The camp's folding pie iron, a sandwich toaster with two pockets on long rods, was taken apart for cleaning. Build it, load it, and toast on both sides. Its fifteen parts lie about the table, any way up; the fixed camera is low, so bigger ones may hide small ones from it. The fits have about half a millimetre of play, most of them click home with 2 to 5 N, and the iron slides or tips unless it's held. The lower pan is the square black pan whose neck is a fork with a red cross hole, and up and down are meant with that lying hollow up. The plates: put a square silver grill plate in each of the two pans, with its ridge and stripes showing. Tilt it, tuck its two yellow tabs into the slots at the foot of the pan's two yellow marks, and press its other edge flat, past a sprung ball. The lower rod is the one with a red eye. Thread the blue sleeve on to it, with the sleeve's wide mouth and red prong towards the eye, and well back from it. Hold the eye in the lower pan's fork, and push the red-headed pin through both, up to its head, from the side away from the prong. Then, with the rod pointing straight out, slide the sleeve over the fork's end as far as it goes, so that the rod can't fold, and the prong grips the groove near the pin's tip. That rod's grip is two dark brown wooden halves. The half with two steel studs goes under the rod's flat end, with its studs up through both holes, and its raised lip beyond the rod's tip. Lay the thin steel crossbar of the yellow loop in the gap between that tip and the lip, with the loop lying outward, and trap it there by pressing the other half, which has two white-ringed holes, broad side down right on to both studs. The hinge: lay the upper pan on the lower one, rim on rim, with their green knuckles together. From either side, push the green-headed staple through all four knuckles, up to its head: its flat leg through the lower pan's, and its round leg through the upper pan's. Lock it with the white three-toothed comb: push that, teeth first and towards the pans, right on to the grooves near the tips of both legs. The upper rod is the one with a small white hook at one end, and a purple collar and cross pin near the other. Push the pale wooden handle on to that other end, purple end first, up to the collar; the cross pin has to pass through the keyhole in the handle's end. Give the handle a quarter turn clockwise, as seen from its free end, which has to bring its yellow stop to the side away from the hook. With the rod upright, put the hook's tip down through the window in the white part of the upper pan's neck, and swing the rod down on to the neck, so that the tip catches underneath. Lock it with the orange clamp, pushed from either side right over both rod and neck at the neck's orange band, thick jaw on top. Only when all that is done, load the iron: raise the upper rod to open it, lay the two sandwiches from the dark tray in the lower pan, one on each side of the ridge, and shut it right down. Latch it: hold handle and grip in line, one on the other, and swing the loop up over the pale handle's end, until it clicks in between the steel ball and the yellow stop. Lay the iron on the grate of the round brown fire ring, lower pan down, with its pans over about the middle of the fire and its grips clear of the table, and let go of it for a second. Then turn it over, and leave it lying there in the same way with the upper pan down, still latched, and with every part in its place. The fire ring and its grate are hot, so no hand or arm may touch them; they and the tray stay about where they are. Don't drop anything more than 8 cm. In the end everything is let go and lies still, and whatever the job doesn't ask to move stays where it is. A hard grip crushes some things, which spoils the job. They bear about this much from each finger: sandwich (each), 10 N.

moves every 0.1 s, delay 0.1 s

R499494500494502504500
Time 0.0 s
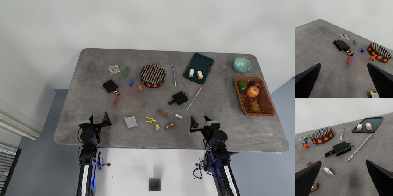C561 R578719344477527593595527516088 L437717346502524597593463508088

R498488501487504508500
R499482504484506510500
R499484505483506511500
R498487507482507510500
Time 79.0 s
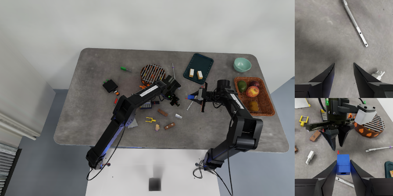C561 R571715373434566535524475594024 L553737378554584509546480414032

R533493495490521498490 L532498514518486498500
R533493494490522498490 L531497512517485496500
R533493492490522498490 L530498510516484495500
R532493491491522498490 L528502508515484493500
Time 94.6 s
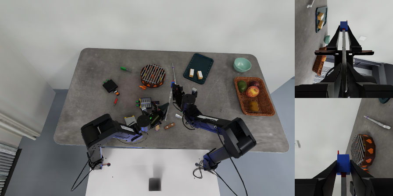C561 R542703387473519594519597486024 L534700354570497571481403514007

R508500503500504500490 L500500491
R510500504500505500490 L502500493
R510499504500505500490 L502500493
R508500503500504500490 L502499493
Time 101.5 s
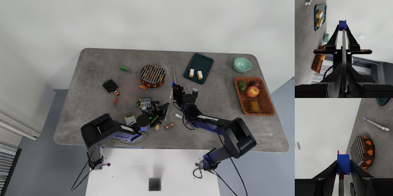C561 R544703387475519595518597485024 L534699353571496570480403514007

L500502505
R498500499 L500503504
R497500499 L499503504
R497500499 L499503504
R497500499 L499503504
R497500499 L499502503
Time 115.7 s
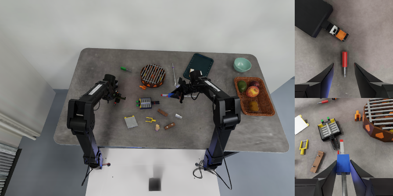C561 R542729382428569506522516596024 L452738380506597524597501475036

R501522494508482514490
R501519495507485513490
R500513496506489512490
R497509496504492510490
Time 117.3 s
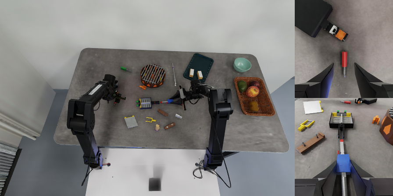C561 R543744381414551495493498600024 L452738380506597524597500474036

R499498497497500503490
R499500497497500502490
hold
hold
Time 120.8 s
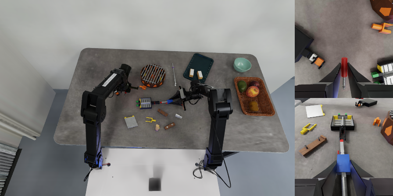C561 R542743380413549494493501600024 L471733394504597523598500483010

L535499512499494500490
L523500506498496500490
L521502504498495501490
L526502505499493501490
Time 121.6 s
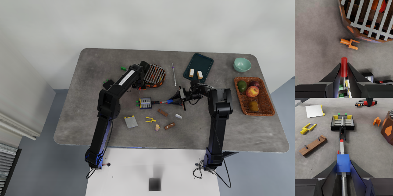C561 R542743380413549494493501600024 L493732400502597523600500493010

L535506498500493501491
L525505496499495501491
L520509494499495501491
L519512495500494501491
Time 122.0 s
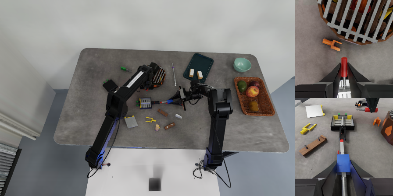C561 R542743380413549494493501600024 L505734399501597523600500497010

L524513494501494501491
L523511493500495501491
L513512495500496501491
L503515496500497501491
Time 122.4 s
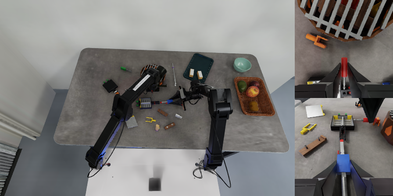C561 R542743380413549494493501600024 L514737397500597524600500502010

L501514498
L504507500
L505502501503498500491
L504503500
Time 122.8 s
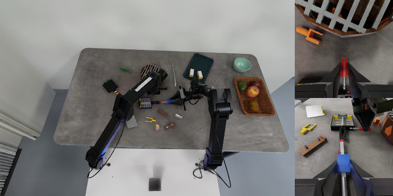C561 R542743380413549494493501600024 L515743395498597523600501504010

L502504499
L502506499
L501503500
hold
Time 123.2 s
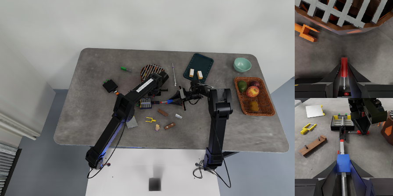C561 R542743380413549494493501600024 L516746394498597523600501504010

L500498502
L499498502
L499498502
hold
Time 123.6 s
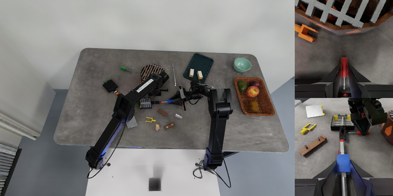C561 R542743380413549494493501600024 L516746394498597524600501505010

hold
hold
hold
R501500499499503499490
R502501499498506498490
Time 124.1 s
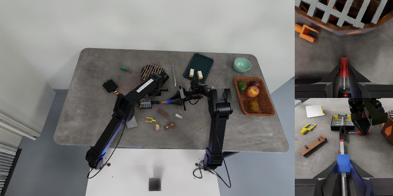C561 R542743380413549494493501600024 L516746394497597524600501505010

R501500500499505498490
R499500502500503498490
R497500502
R497501501
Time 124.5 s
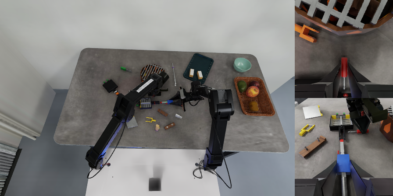C561 R542744379413549497498503600024 L516745394497597524600501505010

R497500501
R496500500
R496500500
R496500500
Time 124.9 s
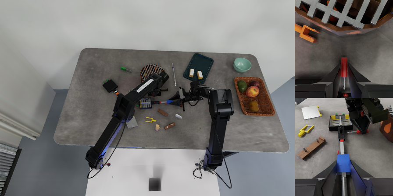C561 R541744379413549497499504600024 L516745394497597524600501505010

R493500500
R490500501
R488500501
R489499501
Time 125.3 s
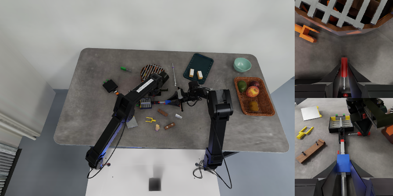C561 R538744379413549497498504600024 L516745394497597524600501505010

R493499501
R494499501
R494500501
R492500500
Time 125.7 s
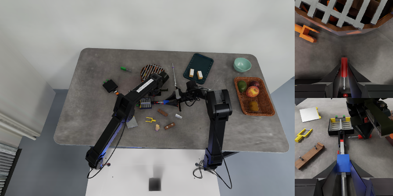C561 R535744379413549497499504600024 L516745394497597524600501505010

R494500500
R496499501
R497499502
R497500502
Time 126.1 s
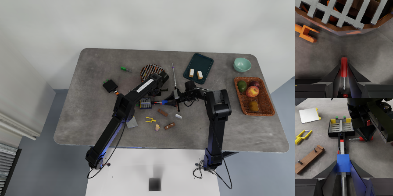C561 R533744379413549497499504600024 L516745394497597524600501505010

R497500501
R498500501
hold
hold
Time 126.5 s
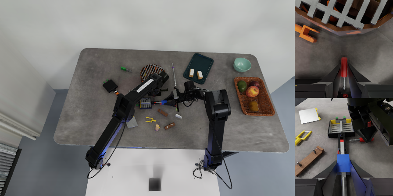C561 R532744379413549497499504600024 L516745394497597524600501505010

hold
hold
hold
hold
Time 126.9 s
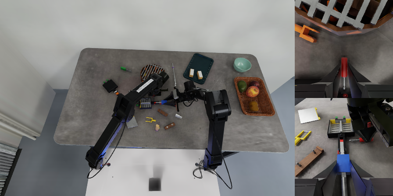C561 R532744379414550497499503600024 L516745394497597524600501505010

hold
hold
R504500501
R508500501
R511500501
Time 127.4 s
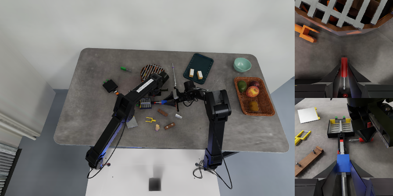C561 R532744379414550497499503600024 L516745394497597524600501505010

R512500501
R511500500
R510500500
R510500500
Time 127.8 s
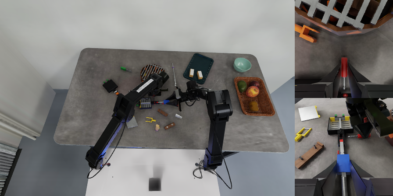C561 R537743379414551498499503600024 L516745394497597524600501505010

R510500499
R506500499
R506500499
R506500499
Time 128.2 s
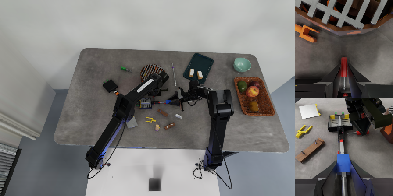C561 R540743380414552498500503600024 L516745394497597524600501505010

R506500498
R506500498
R507500499499501502490
R506499499
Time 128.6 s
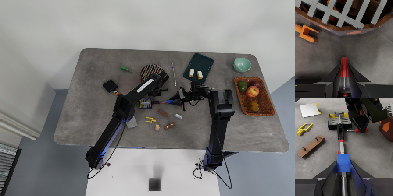C561 R542744380414552498500503600024 L516745394497597524600501505010

R503499498
R500499498
R500499498
R500498498
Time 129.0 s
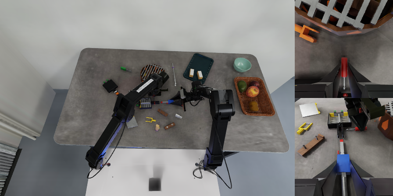C561 R544744380414552499501503600024 L516745394497597524600501505010

R500498498
hold
hold
hold
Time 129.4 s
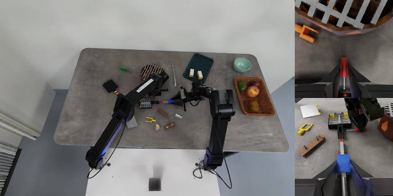C561 R543743380414550499500503600024 L516745394497597524600501505010

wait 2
R498501500
R496501500500499500490
R496501500
R495500501
R495501500
R495501501
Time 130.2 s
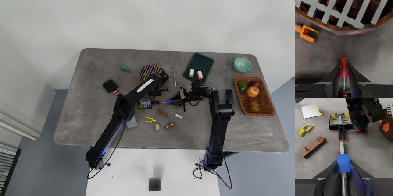C561 R542743379413550498499503600024 L516745394497597524600501505010

R495501501
R495501500
R495501500
R495501500
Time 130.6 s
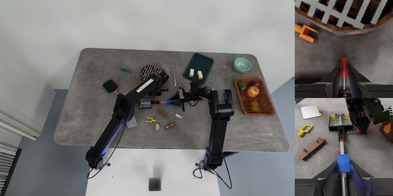C561 R541743379413550498499503600024 L516745394497597524600501505010

R492500501
R489500501
R487499501
R488499501
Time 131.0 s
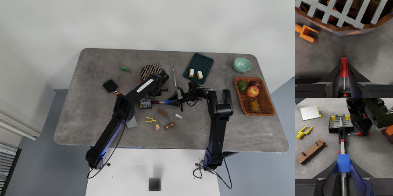C561 R538744379413550497499503600024 L516745394497597524600501505010

R492500501
R494501501
R494501502
R492500502
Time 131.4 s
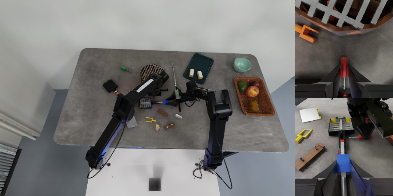C561 R535744379413549497499504600024 L516745394497597524600501505010

R494500501
R496500502
R497501502
R497501502
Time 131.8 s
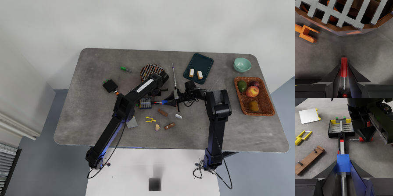C561 R533743378413549497499504600024 L516745394497597524600501505010

R497501502
R498501502
R499501502
R500501502
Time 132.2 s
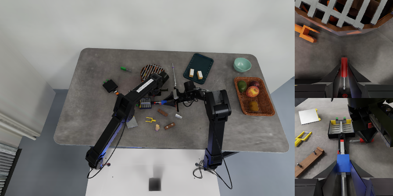C561 R532743378413549497499504600024 L516745394497597524600501505010

R500501502
R500501502
hold
hold
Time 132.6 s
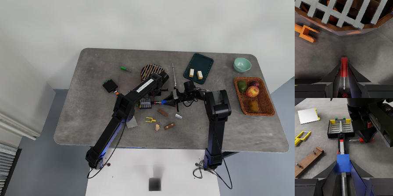C561 R532744379413550498499504600024 L516745394497597524600501505010

hold
hold
L501498497501500501490
L502496495501500503490
L502497494501500503490
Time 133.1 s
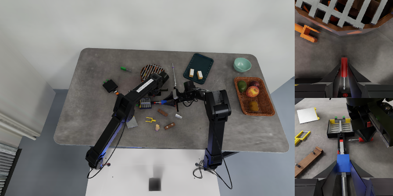C561 R532744379414550498500503600024 L516745394497597525600502505010

L501500493
L499504494
L500501496
L501500496
